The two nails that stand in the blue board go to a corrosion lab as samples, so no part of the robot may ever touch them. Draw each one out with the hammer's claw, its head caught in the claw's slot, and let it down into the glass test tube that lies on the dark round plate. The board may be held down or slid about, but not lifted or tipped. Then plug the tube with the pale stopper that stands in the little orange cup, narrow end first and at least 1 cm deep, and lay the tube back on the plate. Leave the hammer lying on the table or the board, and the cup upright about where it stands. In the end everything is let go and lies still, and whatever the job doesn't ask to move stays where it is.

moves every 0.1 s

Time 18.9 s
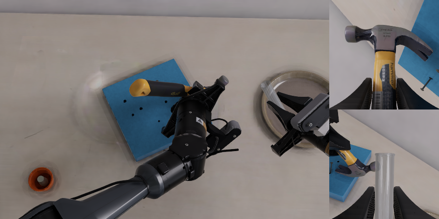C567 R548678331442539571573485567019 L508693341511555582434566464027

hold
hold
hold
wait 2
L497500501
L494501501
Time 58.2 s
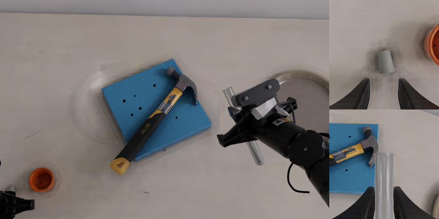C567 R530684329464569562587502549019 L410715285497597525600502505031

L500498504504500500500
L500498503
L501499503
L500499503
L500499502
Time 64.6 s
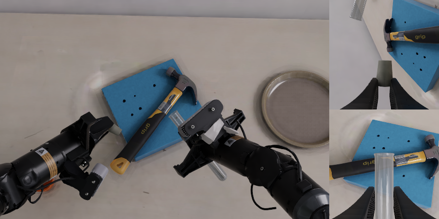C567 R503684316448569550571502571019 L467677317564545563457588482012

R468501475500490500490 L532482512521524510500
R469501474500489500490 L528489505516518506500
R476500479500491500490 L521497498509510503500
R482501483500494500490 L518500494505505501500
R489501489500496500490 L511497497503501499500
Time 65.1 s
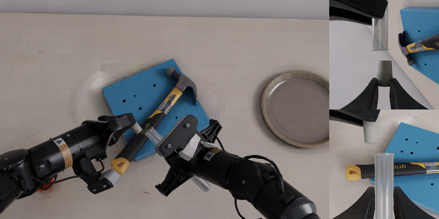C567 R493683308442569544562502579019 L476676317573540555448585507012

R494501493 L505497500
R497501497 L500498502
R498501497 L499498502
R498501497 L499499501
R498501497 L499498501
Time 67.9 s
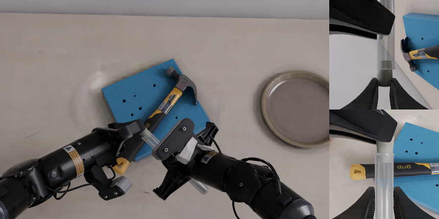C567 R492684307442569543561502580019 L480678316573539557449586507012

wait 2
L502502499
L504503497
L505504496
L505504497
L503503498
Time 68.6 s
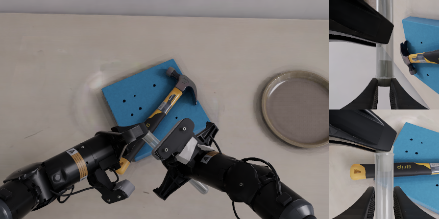C567 R492684307442569543561502580019 L482680314573539556449586507012

hold
hold
hold
hold
L501501499500501500524
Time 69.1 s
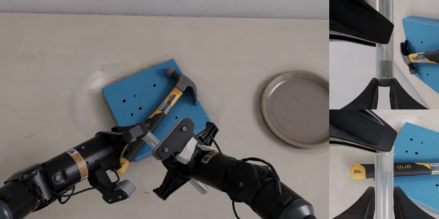C567 R492684307442569543561502580019 L482680314572539557449586507017

L501501499500501500524
L501500499500501500513
hold
L500498500
L500498501
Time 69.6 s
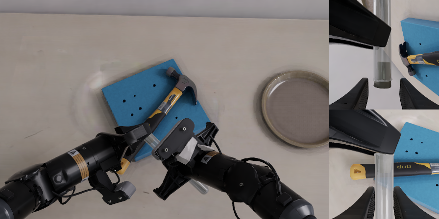C567 R492684307442569542561502580019 L482680314573540556448585507035

L500498501
L495494504
L491492508
L483487511500498499500
L478481514501497499500
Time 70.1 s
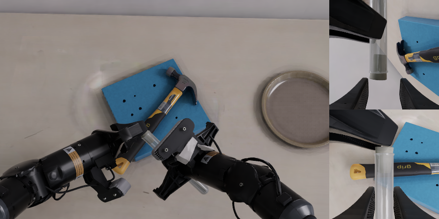C567 R492684307442569542561502580019 L480680315573541555448585505035

R503501506499502499490 L469475509501493499500
R506502513498504499490 L462471504501490500500
R517507530495508498490 L457471500501487500500
R527514543492511497490 L454476499500484501500
R538520551490515496490 L462483499500486501500
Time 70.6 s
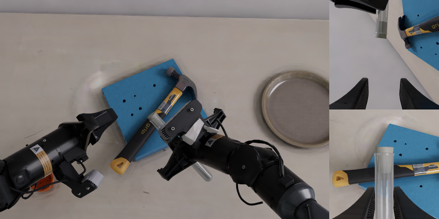C567 R496683315445570545566504575019 L467670316567539564449586501035

R545523552489516495490 L470488500500489501500
R551525549488517495490 L481494501500493501500
R554526546488517495490 L488497502500495501500
R558526542488517495490 L492499502500497501500
R561526538488517495490 L493499502500497501500
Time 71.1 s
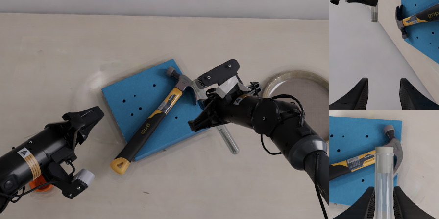C567 R518691338461579547584509554019 L461667316562539568449586497035

R564527534488518494490 L493498502501497501500
R566527530489518494490 L494498502
R568527526489519494490 L494499502
R570527523489519494490 L496499501
R572527518489519494490 L498499501
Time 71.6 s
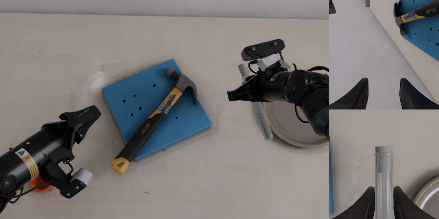C567 R542698349477586545594508532019 L459667316560539570448586496035

R573526515490519494490
R572526510490519494490
R570526507490518495490
R558526502492515496490
R547526499493512496490
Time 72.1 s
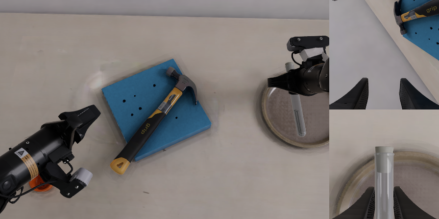C567 R571707355494592539600504505019 L459667316560539570448586496035

R530526498494508497490
R518526498496505498490
R510524497497503498490
R506521498
R506516498
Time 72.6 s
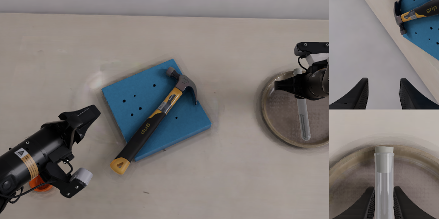C567 R576714355498593537600502500019 L459667316560539570448586496035

R505513497
R504510497
R504509497
R504509496
R504509496
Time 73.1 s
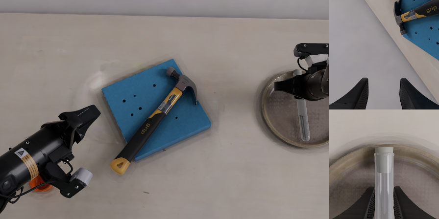C567 R576715355499593537600502500019 L459667316560539570448586496035

R504508497
R503506498
R502504498
R502503498
R501502498
R501502499
R501502499
R501502499
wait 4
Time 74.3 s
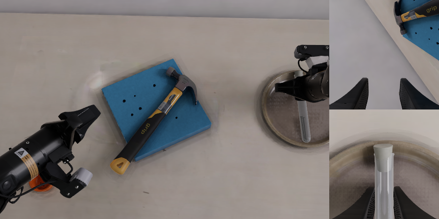C567 R577716355499593536600501499019 L459667316560539570448586496035

R500501499499500500523
R500501499499500500523
R499500499500500500515
R498495501
R498494502
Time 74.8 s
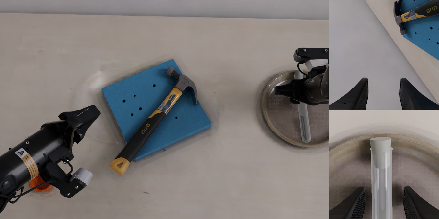C567 R578719354499594534600501499040 L459667316560539570448586496035

R498493502
R498493502
R499486502
R499478502
R500466494
R500457488500500500500
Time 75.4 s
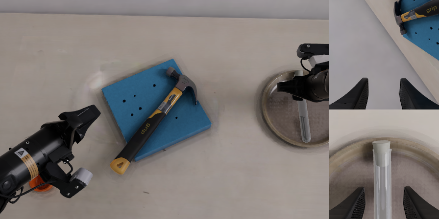C567 R578711353499594535600501498040 L459667316560539570448586496035

R500452480
R500454473
R499466475
R500477480
R501490488
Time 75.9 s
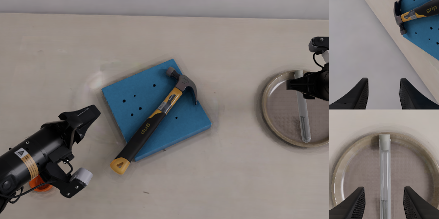C567 R577695345499593536600501499040 L459667316560539570448586496035

R501497493
R502500496
R502500498
R502500498
R502500498
hold
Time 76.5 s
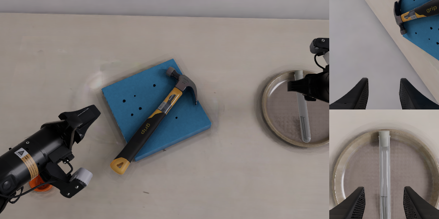C567 R577695344499594535600501499040 L459667316560539570448586496035

hold
hold
hold
hold
hold
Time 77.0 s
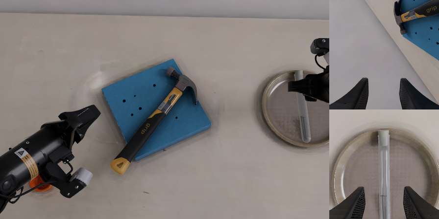C567 R577695344499594535600501498040 L459667316560539570448586496035

hold
hold
hold
hold
hold
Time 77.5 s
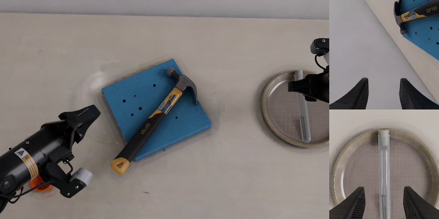C567 R577695344499594535600501498040 L459667316560539570448586496035

hold
hold
hold
hold
hold
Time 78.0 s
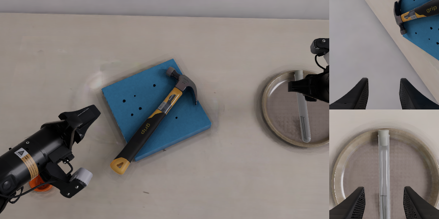C567 R577695344499594535600501498040 L459667316560539570448586496035

done
